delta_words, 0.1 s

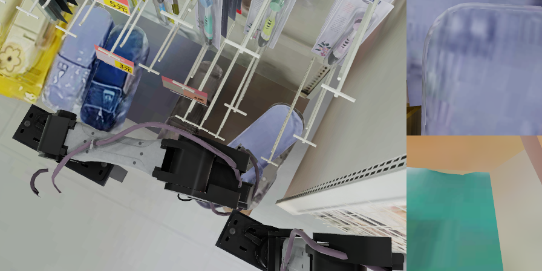R 510 680 50, 40 56 72, 87 2 -50, 94. L 59 1234 123, 29 92 26, 63 2 -77, 76. Camera 1477, 0 98 18, 100 0 0

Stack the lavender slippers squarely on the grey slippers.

R right 0 L right 1 up 1 away 2 tipaway 1 tipright 1 close 11
